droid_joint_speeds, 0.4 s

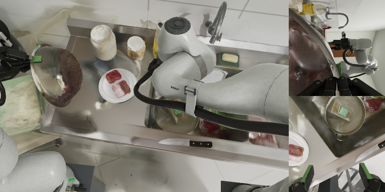R joints 47 5 -3 -124 2 127 76, 390 -9 504, -3 0 -100, -53 -85 2, 90. L joints 17 16 32 -130 -64 66 65, 402 463 584, 22 -97 -3, 0 -3 100, 5. Camera -13 43 1343, 38 2 -92, 11 -99 2

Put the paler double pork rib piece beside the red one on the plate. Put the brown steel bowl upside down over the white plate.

[0.00, -0.02, 0.00, -0.02, 0.00, 0.00, -0.01, 0.00, 0.00, 0.00, 0.00, 0.00, 0.00, 0.00, 0.00, 1.00]
